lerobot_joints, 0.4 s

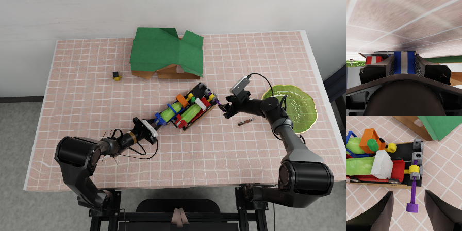R joints -5 87 -50 53 39 -87, 358 -214 122, 46 47 -75, 70 -71 -2, 44. L joints -16 108 -24 38 -55 -8, 309 83 33, 55 -69 -47, 79 62 1, 32. Camera -6 1 915, 37 0 -93, -4 -100 -2
{"right_j1.pos": -5.1, "right_j2.pos": 87.4, "right_j3.pos": -50.1, "right_j4.pos": 53.4, "right_j5.pos": 39.3, "right_j6.pos": -86.9, "right_grip.pos": 44, "left_j1.pos": -16.5, "left_j2.pos": 108.0, "left_j3.pos": -24.1, "left_j4.pos": 37.6, "left_j5.pos": -55.2, "left_j6.pos": -8.3, "left_grip.pos": 32}

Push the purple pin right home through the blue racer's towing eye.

{"right_j1.pos": -7.1, "right_j2.pos": 84.2, "right_j3.pos": -42.0, "right_j4.pos": 60.6, "right_j5.pos": 33.5, "right_j6.pos": -92.8, "right_grip.pos": 43, "left_j1.pos": -17.5, "left_j2.pos": 111.3, "left_j3.pos": -24.7, "left_j4.pos": 36.1, "left_j5.pos": -58.7, "left_j6.pos": -6.1, "left_grip.pos": 0}
